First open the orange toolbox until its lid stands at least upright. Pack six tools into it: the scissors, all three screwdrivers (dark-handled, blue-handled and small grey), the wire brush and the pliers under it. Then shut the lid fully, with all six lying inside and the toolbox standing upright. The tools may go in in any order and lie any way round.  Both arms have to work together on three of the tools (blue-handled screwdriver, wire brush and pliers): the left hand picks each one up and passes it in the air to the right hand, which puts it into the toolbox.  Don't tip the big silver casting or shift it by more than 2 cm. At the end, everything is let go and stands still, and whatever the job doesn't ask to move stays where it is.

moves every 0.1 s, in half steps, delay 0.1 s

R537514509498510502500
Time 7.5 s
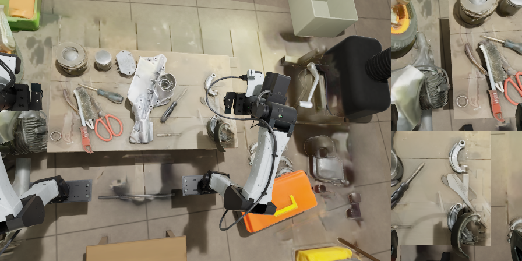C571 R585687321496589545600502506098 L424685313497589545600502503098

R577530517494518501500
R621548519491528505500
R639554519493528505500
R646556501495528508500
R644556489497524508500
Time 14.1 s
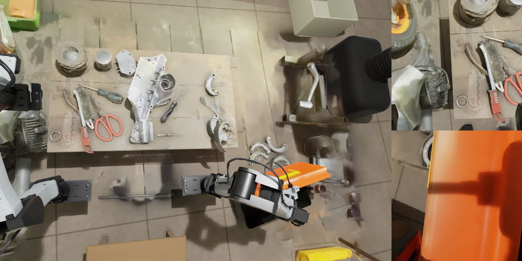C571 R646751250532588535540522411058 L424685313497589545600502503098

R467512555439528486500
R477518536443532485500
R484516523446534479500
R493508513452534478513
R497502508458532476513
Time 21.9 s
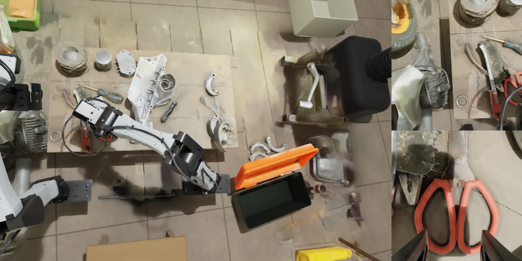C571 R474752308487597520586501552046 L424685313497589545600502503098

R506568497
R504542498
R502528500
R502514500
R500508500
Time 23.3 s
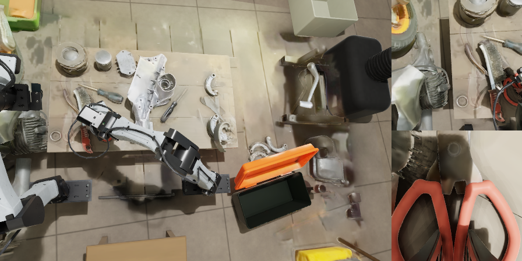C571 R474761307488597520586500551022 L424685313497589545600502503098

R502504500500502498479
R502502500500502498479
R502502500500500498479
R520480496
R537456491
R535406491502500500490
R523356494504500504490
R499306508510500519490
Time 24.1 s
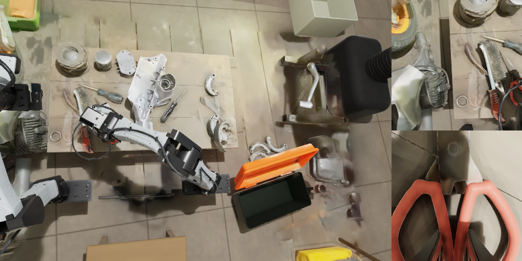C571 R483758303498599515586494551022 L424685313497589545600502503098

R476264522519500534490
R503258536521502536490
R534272547519506534490
R580318574516514526490
R606356590514518519490
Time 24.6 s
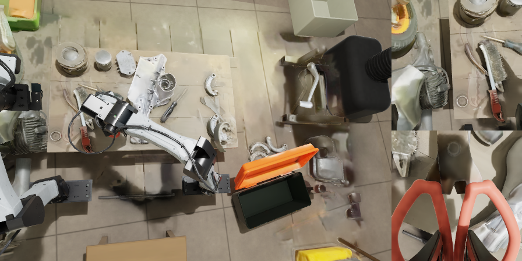C571 R488724309489597521589500546022 L424685313497589545600502503098

R628396594513520513490
R636418591511518511490
R648438574507518509490
R657452560506518505490
R661460543504518502490
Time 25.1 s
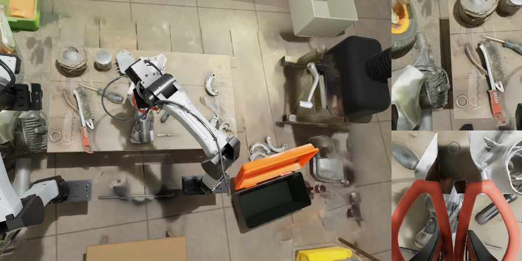C571 R518715330493597525597500525022 L424685313497589545600502503098

R664460531506518505490
R665462515506518505490
R666464507506518505490
R663468495508518505490
R664474485506520503490
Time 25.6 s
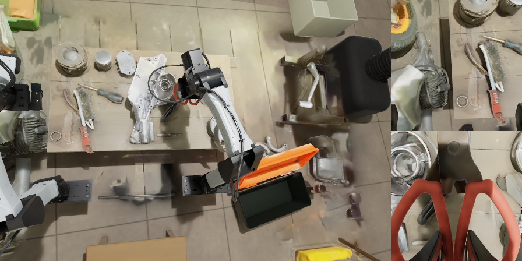C571 R555715335500598522600499503022 L424685313497589545600502503098

R659476472508520503490
R658478468508520503490
R653482456510522503490
R651484449510522501490
R644488439510522501490
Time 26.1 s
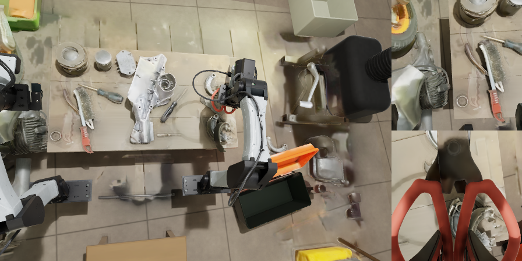C571 R591717328506598518597498477022 L424685313497589545600502503098

R642488435512524499490
R635492424512524499490
R632492418512524499490
R625494409512524497490
R621494405512524495490
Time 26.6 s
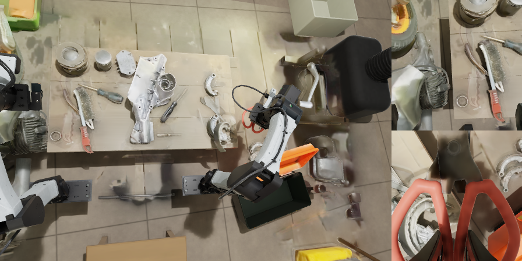C571 R620721313509599514588499452022 L424685313497589545600502503098

R612496396511522495490
R608496391511522495490
R599502384511522495490
R593508380509522495490
R580520373508522497490 L528532499492496495489
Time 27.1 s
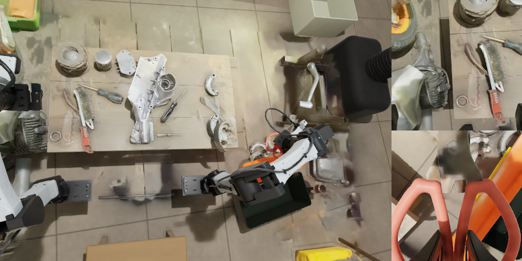C571 R648724284514598513569500427022 L424685313497589545600502503098

R574524368507522495490 L554564499487490491489
R562532367507520495490 L583600489479482490479
R558540367507520495490 L593616476477474490484
R550558372507518495490 L588624460478466494477
R545572378507518495490 L577626451480462498484
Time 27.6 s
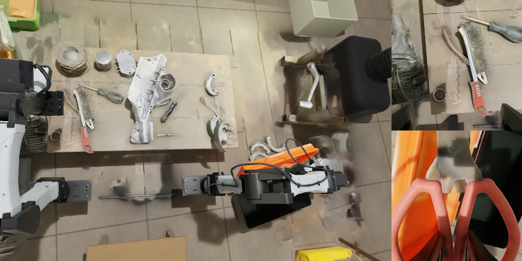C571 R663735253517598510548500412022 L442706311502595532600497504065

R535596397507516495490 L561632445484462505481
R534612413507514495490 L547638446489462507488
R522628434506512497490 L522630460493468507493
R515636445506510499490 L500616474497474506500
R502624458506510499490 L491570487502482504500
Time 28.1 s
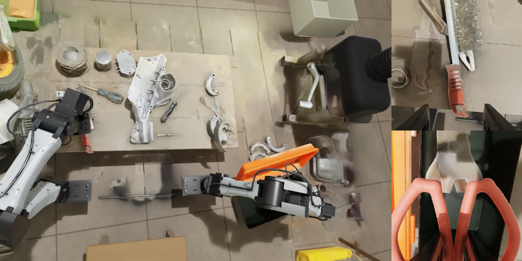C571 R670763233520598507534500406022 L453734302496597523598499519045

R495608467504508498490 L491532489502490504500
R495556484504504496490 L494506497504494504500
R501516494505500494490 L496500502504496504500
R510488499503498492490
R514482499503498490490
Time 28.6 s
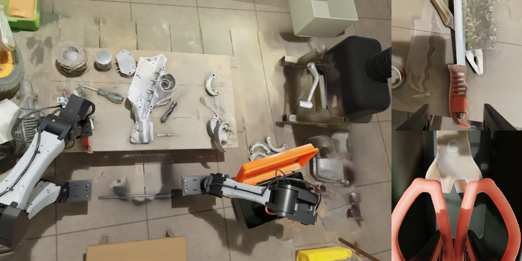C571 R668778229518598507529501404022 L452738301494597522597501523045

R512482499503498490490
R512482499503498490490
R510484499503498492490
R510484501501498494490
R510484501501498494490
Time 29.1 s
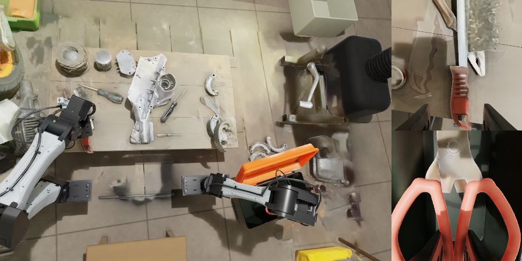C571 R668778229519598509529503404022 L452738301493597523597502524045

R508484499
R508486499
R504490498
hold
hold
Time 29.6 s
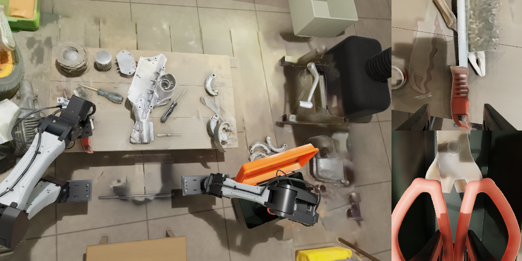C571 R669776229521597509530502405022 L452738301492597523597502524045

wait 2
R500534500 L502530500
R500566500 L504562500
R492604501 L501586492
R473636508503500514490 L499594488492498501500
R467646511505500516490 L497586488492498501500
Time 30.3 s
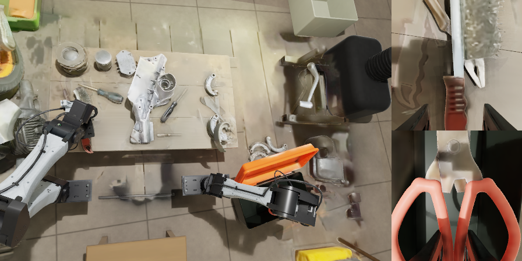C571 R673783227528596507530498405022 L453747302494596526597500523045

R471640509505500514490 L495576488492498501500
R475636510503500512490 L497556490494500501500
R477634508503500510490 L497540490492500501500
R486610505501500508490 L499522492494500501500
R496584502 L499514494
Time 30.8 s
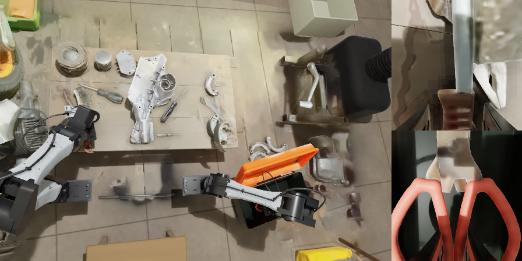C571 R668810229523597508530501405022 L452759301493597525597501524045

R502564500 L498510496
R502558500 L498508496
R496546502502500504514 L498508496
R492536503501500506513 L498508496
R496526502502500504511 L498506496
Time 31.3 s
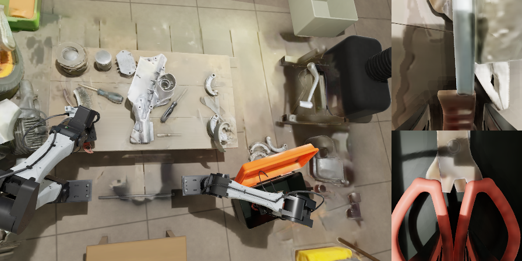C571 R669816229523597508530501405028 L452760301493597524597501524045

R496526502 L500504498
R492526503
R490528503
R490522503
R494514503
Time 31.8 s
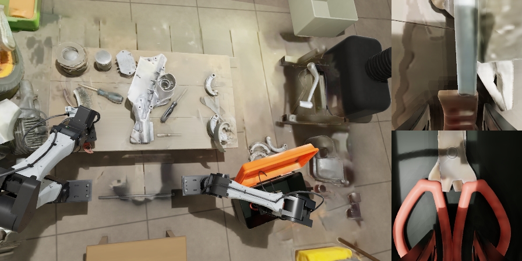C571 R669819229522597509530502405034 L452761300493597523597502524045

R500506500
hold
hold
hold
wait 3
R498458500 L500500500500500500460
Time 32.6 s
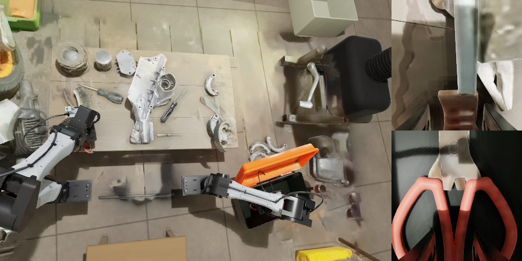C571 R669820229522597509530502405034 L452761300493597523597502524045

R498416500 L500500500500500500460
R502360500 L498498500500498500474
R521318494497500492500 L498498500500500500473
R528302497495498488500 L498498500500500500473
R522308502497496490500
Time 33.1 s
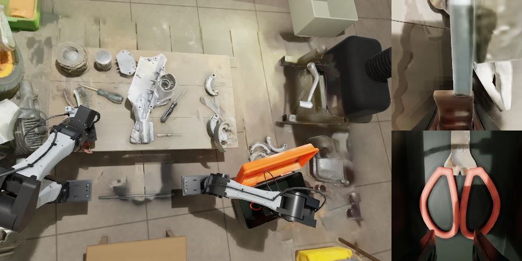C571 R669796229519598510530504405034 L453761301493597523597501524028

R510318519497492494500 L500478500
R513322533497488494500 L500460500
R520316542495484488500 L503432508
R521312552495480484500 L508412521506500499490
R508320569498480482500 L513390537512500495490
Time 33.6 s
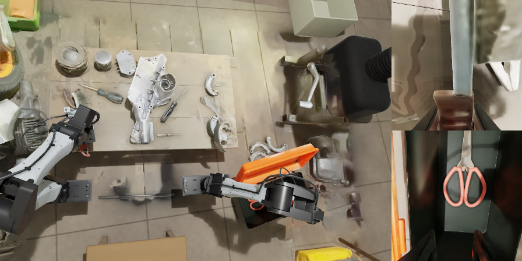C571 R667762234516598511535505406034 L451756297491598515597506523028

R498330586502480480500 L516374548516500495490
R495352616510484477500 L514368541519498494490
R500370637518488474500 L513370535519498494490
R498396656528494476507 L525376536521496486490
R493414668536498479507 L538380544526494478490
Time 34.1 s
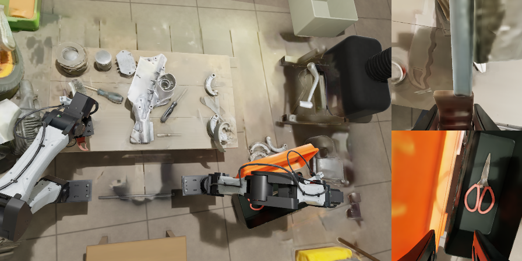C571 R666738253524595518547505412035 L453737301492598517597504524028

R484430675544500484508 L561404554531492465490
R476442679549500486505 L577424559532490457490
R452458676554498499506 L589446562529490450490
R436468675556496507500 L595454563527490448490
R419466667555494515506 L599462557523492446490
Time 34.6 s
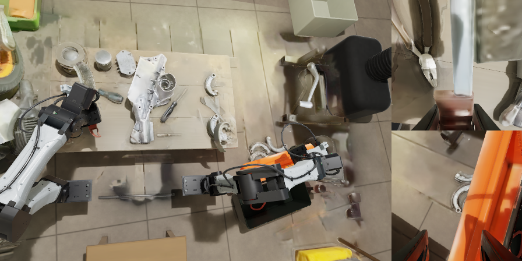C571 R665727292534581547555523420048 L467725314514592536593475528028

R405462662555490519500 L600470549517494445490
R390458651552488525506 L597476537513498447490
R379458642550484529500 L594484529507502446490
R364458628547480532505 L593480518505504446490
R353456617545478536500 L593476514505508446490
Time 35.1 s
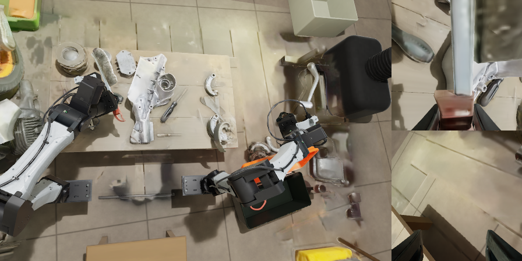C571 R648720325520563575561551440057 L485721326543576549577441524028

R340456602540474542506 L592470504505512446490
R333454589538472546500 L590466500503514446490
R325456570532468547506 L585462490501518448490
R320458556528464551500 L584460484501520450490
R314458539522460550505 L579458473498524452490
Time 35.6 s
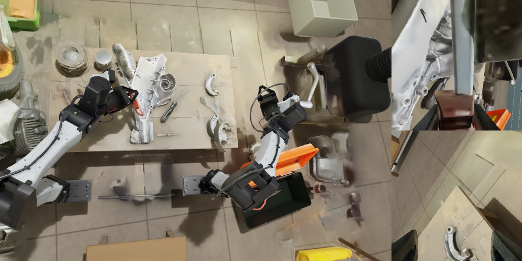C571 R621712344494545589558574466065 L501716330566555551555418516028

R311458525517458552500 L575458467498526452490
R309458505513456551506 L568456460498528454490
R310458491509452553500 L564456454498532458490
R312462471501450552506 L557456445496534459490
R313466455497446550500 L552456438497536462490
